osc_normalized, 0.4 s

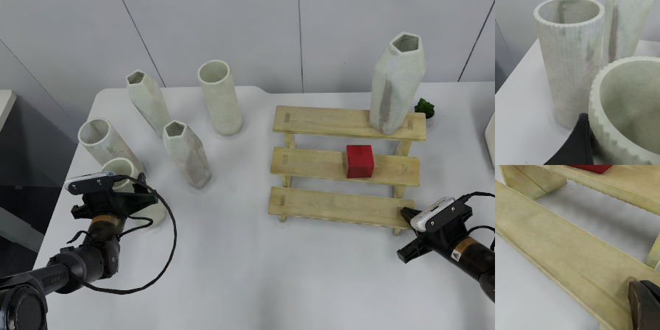R 344 -190 65, 71 51 -49, 60 -80 2, 0. L 360 391 168, 87 20 -44, 22 -97 0, 74. Camera 5 -2 862, 49 17 -86, 8 -99 -14

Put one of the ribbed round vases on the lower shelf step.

[0.000, 0.000, 0.000, 0.000, 0.001, 0.000, 1.00, 0.007, -0.110, 0.260, 0.018, -0.056, -0.073, 0.33]
